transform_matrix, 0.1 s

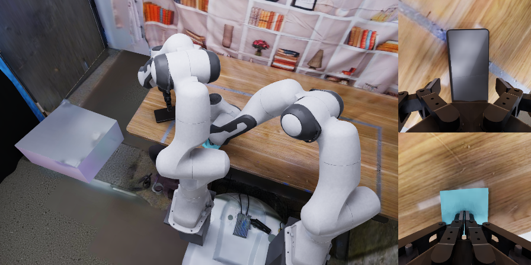R 303 266 28, 1 -2 -100, -35 -94 2, 1. L 421 550 70, -15 -11 -98, -82 -53 19, 85. Camera -440 69 1249, 53 19 -83, 34 -94 0
right matrix: 0.936 -0.352 0.007 0.303 -0.352 -0.936 -0.025 0.266 0.015 0.020 -1.000 0.028; gripper: 0.001
left matrix: 0.544 -0.825 -0.154 0.421 -0.839 -0.534 -0.108 0.550 0.007 0.188 -0.982 0.070; gripper: 0.085

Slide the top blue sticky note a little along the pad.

right matrix: 0.939 -0.344 0.000 0.312 -0.344 -0.939 -0.022 0.259 0.008 0.021 -1.000 0.027; gripper: 0.000
left matrix: 0.565 -0.809 -0.163 0.420 -0.825 -0.555 -0.107 0.549 -0.004 0.195 -0.981 0.036
